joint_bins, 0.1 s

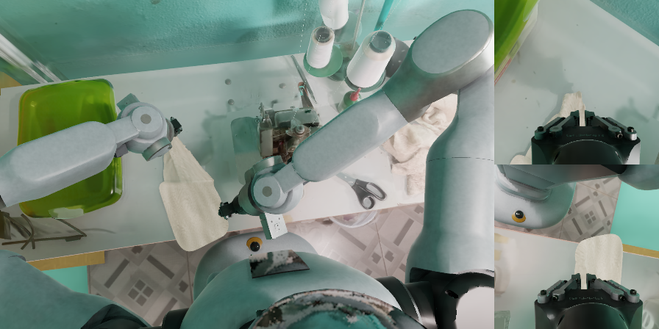R joints -153 -76 81 124 -19 -13 -33, 212 87 65, -1 43 -90, -22 88 43, 9. L joints 158 35 -91 -112 -158 -9 -55, 445 195 59, 28 -3 -96, 47 -87 17, 9. Camera 114 36 981, 23 -3 -97, -14 -99 0

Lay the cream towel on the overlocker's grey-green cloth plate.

134 132 134 133 134 128 125 0 123 127 125 125 125 130 123 0
